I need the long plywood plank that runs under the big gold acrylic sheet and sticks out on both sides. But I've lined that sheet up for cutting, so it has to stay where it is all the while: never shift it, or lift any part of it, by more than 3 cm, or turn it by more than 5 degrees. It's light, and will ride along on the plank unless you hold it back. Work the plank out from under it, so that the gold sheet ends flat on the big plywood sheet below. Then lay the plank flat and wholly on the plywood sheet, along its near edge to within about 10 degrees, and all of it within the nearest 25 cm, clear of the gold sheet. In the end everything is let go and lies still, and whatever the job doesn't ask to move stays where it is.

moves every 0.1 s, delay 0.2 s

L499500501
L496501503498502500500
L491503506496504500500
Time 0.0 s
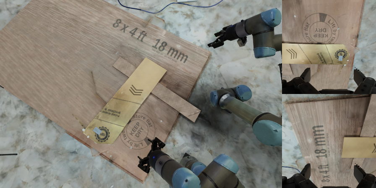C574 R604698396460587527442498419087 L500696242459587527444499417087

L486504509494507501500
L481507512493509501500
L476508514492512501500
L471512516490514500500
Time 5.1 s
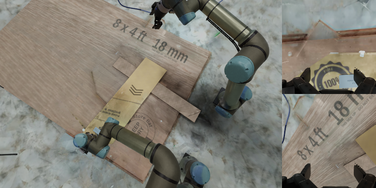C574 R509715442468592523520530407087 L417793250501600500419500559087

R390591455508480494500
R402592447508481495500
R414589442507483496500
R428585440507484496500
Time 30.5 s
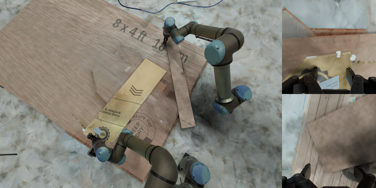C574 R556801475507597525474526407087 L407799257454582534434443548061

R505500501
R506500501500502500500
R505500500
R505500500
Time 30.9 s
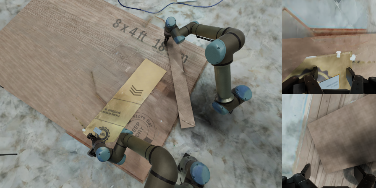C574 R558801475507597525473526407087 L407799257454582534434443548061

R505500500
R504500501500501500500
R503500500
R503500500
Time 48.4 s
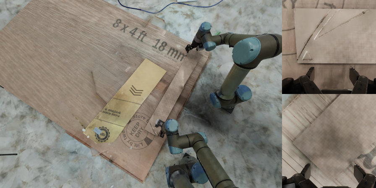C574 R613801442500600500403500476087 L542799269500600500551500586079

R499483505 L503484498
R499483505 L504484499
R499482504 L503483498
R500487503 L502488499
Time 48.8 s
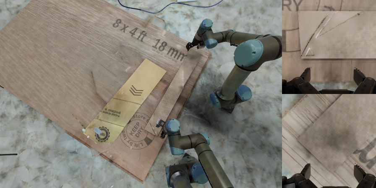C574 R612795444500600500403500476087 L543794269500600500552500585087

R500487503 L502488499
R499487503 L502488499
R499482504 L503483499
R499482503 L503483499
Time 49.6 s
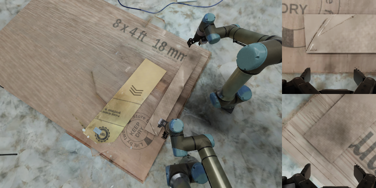C574 R612785445500600500403500476087 L545783268500600500552500585087

R499486503 L502488499
R499493501 L501494500
R500498501
hold
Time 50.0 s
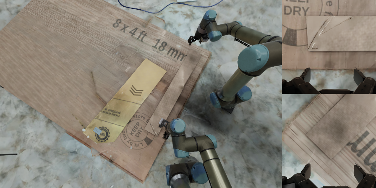C574 R612780446500600500403500476087 L545778268500600500552500585087

hold
hold
hold
hold
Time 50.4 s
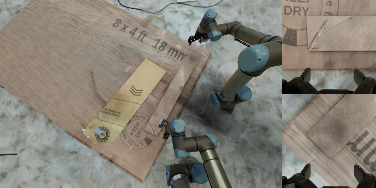C574 R612779446500600500403500476087 L545778268500600500552500585087

hold
hold
hold
hold
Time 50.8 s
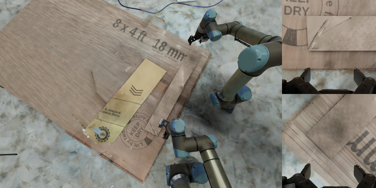C574 R612779446500600500403500476087 L545778267500600500552500585087

hold
hold
hold
hold
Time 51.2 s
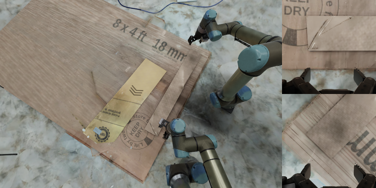C574 R612779446500600500403500476087 L545778267500600500552500585087

done
